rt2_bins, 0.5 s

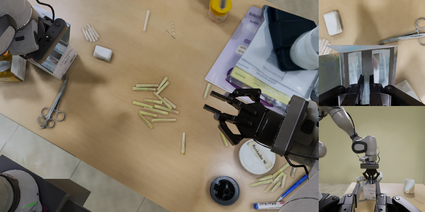R 444 -60 319, -6 100 0, 100 6 0, 30. L 407 430 107, 0 -3 -100, -100 5 0, 13. Camera 240 -39 1095, 18 10 -98, 48 -87 0

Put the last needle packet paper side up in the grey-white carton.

0 128 128 128 128 128 128 169 128 128 126 128 128 128 254
